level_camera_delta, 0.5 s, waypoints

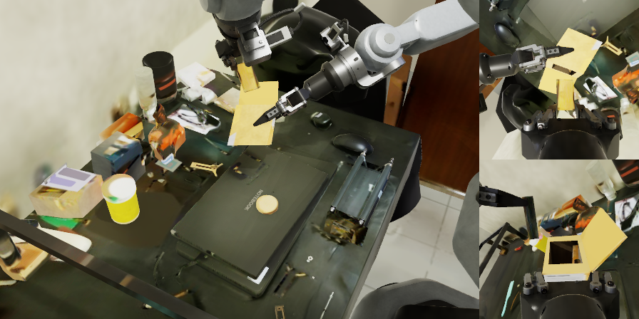R 44 640 766, -84 47 -27, 14 66 74, 64. L 11 517 799, 5 82 57, -93 24 -26, 31. Camera 771, 0 70 72, 100 0 0

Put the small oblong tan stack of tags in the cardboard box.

R500500500500500500459 L523548527503542514469
